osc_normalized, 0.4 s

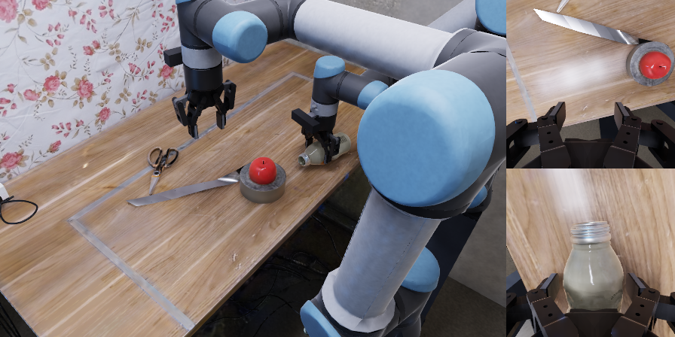R 391 -113 37, -1 0 -100, 96 -29 -1, 75. L 470 261 303, 0 0 -100, -28 -96 0, 56. Camera -64 775 824, 47 -59 -66, -78 -63 1

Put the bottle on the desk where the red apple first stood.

[-0.001, 0.000, 0.136, 0.000, 0.000, 0.000, -0.78, 0.000, 0.000, 0.000, 0.000, 0.000, 0.000, -0.32]
